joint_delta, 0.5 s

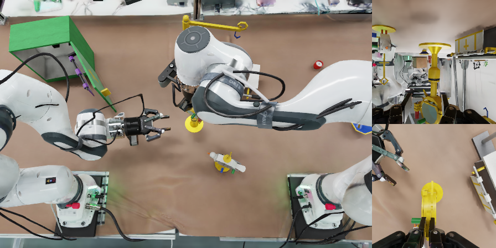R joints 48 9 17 -99 -6 109 15, 283 13 324, 3 -1 -100, 79 -61 3, 6. L joints 9 7 -40 -165 -128 104 -5, 261 124 184, 13 -99 -10, 99 14 0, 46. Camera -38 26 1051, 32 2 -95, 0 -100 -2

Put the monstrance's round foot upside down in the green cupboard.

R497496501525518466485494 L500500500500500500499499
